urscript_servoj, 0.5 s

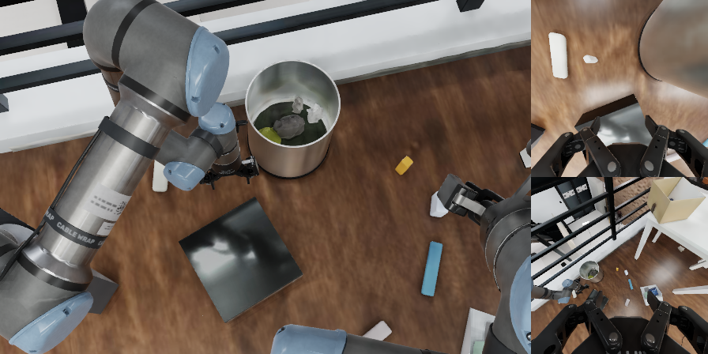R joints -72 -53 -112 -78 81 16, 370 -347 981, 47 -1 -88, -1 -100 1, 87. L joints -93 -165 -111 -2 81 -41, 413 84 170, -16 -14 -98, 62 -79 2, 88. Camera 121 -185 1597, 24 13 -96, 49 -87 0
servoj([-1.2603, -0.9242, -1.9528, -1.3656, 1.4122, 0.2759]) # right
rq_move(0) # right
servoj([-1.6219, -2.8873, -1.9451, -0.0341, 1.4207, -0.7117]) # left
rq_move(0) # left

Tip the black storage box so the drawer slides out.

servoj([-1.5075, -3.1448, -1.9623, 0.2471, 1.3496, -0.9934]) # left
